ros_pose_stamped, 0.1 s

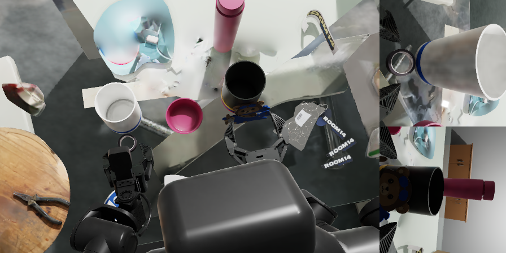R 346 -163 105, 99 0 -17, 1 -100 8, 94. L 323 166 30, 71 1 -71, 1 -100 0, 67. Camera 94 40 1275, 20 -4 -98, -18 -98 0
right_pose: {position: {x: 0.3465, y: -0.1626, z: 0.1047}, orientation: {x: 0.764, y: 0.031, z: 0.644, w: 0.028}}
right_gripper: {position: 0.0943}
left_pose: {position: {x: 0.3227, y: 0.1660, z: 0.0301}, orientation: {x: -0.924, y: -0.003, z: -0.382, w: 0.004}}
left_gripper: {position: 0.0673}

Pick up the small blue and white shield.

right_pose: {position: {x: 0.3211, y: -0.1578, z: 0.1076}, orientation: {x: 0.767, y: 0.034, z: 0.640, w: 0.025}}
right_gripper: {position: 0.0946}
left_pose: {position: {x: 0.3004, y: 0.1585, z: 0.0463}, orientation: {x: -0.925, y: -0.002, z: -0.379, w: 0.000}}
left_gripper: {position: 0.0678}
